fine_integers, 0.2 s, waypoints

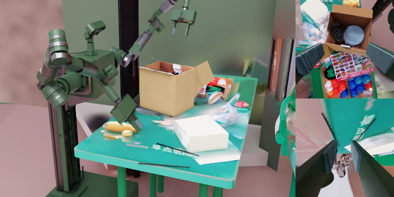R 396 -283 157, 61 13 -78, -7 99 11, 27. L 364 520 465, -6 -43 -90, -99 16 -1, 86. Camera 947 -1676 847, -32 88 -34, 94 34 0
39572,-28346,15711,-388,24745,1621,2702,36386,51983,46489,17943,-21134,4282,8553

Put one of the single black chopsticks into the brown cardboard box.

40057,-32205,11918,-1654,24260,1146,2387,36381,51983,46502,17940,-21139,4287,8595
